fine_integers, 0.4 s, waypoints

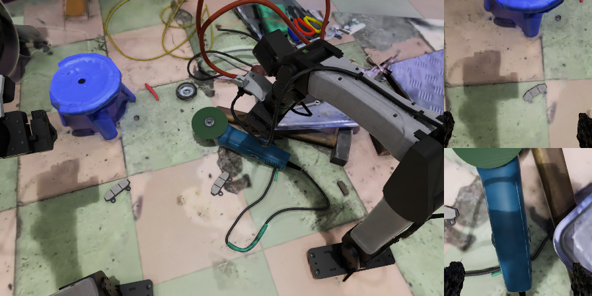R 335 -133 169, 20 17 -96, 68 -73 1, 80. L 276 337 319, 48 0 -88, 3 -100 2, 94. Camera -39 31 772, 46 -8 -88, -17 -98 -1
33477,-13339,16922,-28172,-11134,-3832,8044,27634,33699,31892,30309,512,7727,9400

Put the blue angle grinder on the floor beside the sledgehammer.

34021,-10563,14161,-27155,-12998,-3456,8032,27634,33698,31893,30309,511,7728,9400
